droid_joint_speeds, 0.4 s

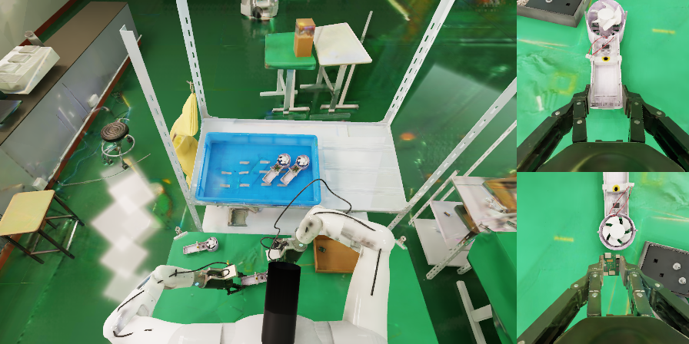R joints 118 -67 -95 80 -80 -74 45, 350 -69 101, -9 22 -97, 98 17 -6, 22. L joints -60 35 51 -76 66 56 0, 325 98 26, 16 -72 -68, -98 -21 0, 40. Camera -78 49 1335, 63 -1 -78, -1 -100 1

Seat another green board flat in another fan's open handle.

[-0.03, -0.32, 0.04, 0.06, -0.16, 0.06, 0.34, 0.88, 0.00, 0.00, 0.00, 0.01, -0.01, 0.00, 0.01, 1.00]
